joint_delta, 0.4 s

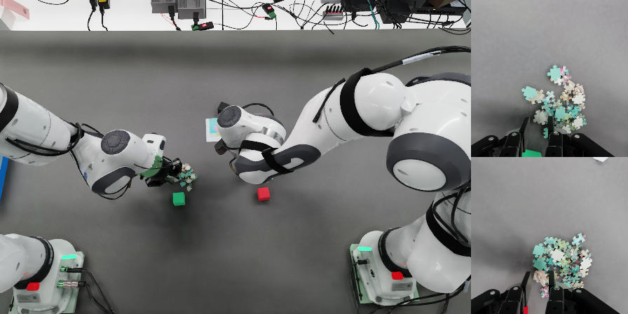R joints 43 27 11 -123 -15 132 23, 294 -128 34, -6 -27 -96, 71 -69 15, 25. L joints -24 16 -24 -156 7 183 -83, 268 164 34, 6 -23 -97, 49 -84 23, 26. Camera -80 -29 1024, 40 -3 -92, -3 -100 2

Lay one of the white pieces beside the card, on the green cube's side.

R499504501505502498499501 L471516529505503513496499
